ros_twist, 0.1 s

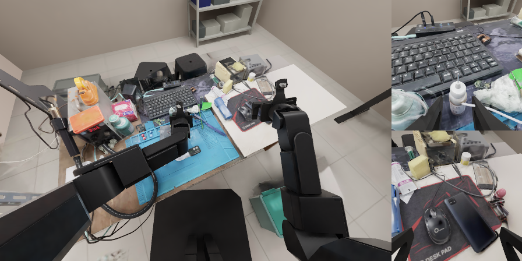R 555 -270 158, 84 -9 -54, 0 -99 16, 99. L 621 80 33, 93 3 -36, 3 -100 -1, 33. Base. Camera 217 23 565, 48 -2 -87, -3 -100 0

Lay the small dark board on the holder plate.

right_twist: {linear: {x: 0.000, y: 0.000, z: 0.000}, angular: {x: 0.00, y: 0.00, z: 0.00}}
right_gripper: {position: 0.099}
left_twist: {linear: {x: -0.064, y: -0.038, z: 0.046}, angular: {x: -0.09, y: 0.04, z: -0.06}}
left_gripper: {position: 0.034}
cmd_vel: {linear: {x: 0.000, y: 0.000}, angular: {z: 0.00}}
